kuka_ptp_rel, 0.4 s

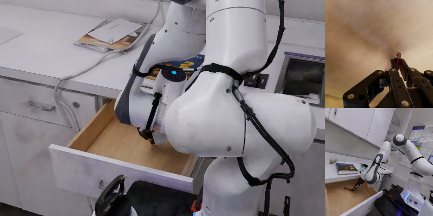R joints 19 48 19 -133 20 204 -35, 450 328 -123, 29 28 -92, -68 73 1, 14. Camera -622 -76 736, 79 28 -54, 33 -94 0

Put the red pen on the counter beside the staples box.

PTP_REL {A1 -1.35, A2 -11.94, A3 4.44, A4 -12.14, A5 1.48, A6 0.19, A7 3.77}
GRIP(0.0)
